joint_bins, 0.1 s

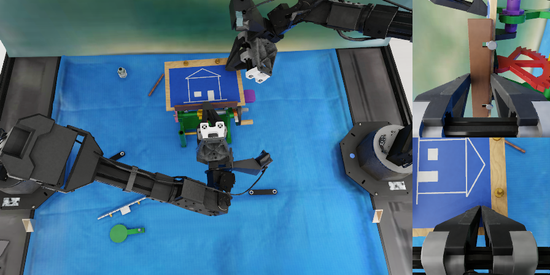R joints -36 -1 21 36 43 -58, 190 -68 202, -1 64 -77, 100 3 1, 0. L joints -14 41 -13 82 105 -29, 78 -12 197, 100 4 2, 2 1 -100, 23. Camera -207 3 771, 36 -1 -93, -3 -100 0

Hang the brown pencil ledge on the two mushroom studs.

128 128 128 128 128 128 0 128 128 128 128 128 128 43
